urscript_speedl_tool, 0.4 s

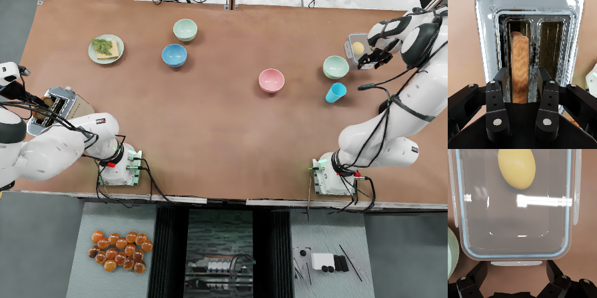R 781 1054 770, 0 100 0, 100 0 4, 88. L -788 901 458, 12 99 -2, 95 -12 -30, 44. Camera 1116, 1 96 28, 100 -1 0

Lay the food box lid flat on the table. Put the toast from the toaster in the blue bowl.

speedl(in_tool([0.000, 0.000, 0.000, 0.00, 0.00, 0.00]), a=5) # right
rq_move(1) # right
speedl(in_tool([-0.001, 0.000, 0.000, 0.00, 0.00, 0.00]), a=5) # left
rq_move(130) # left
